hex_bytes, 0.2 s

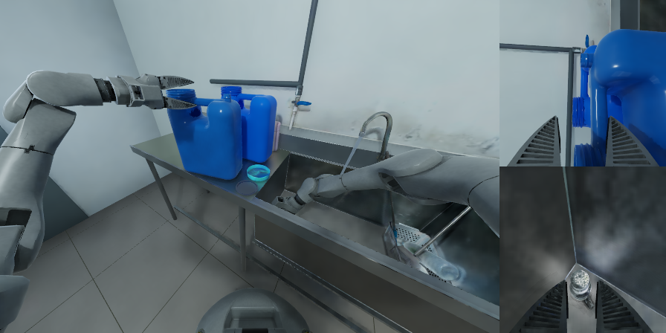R 114 703 469, -52 85 0, -1 0 100, 42. L -232 64 621, 63 10 77, -4 99 -10, 71. Base. Camera 806, 0 55 84, 100 -1 0

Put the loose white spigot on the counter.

7FA7FF87E8037F9803A7480080080080080080066A800800800
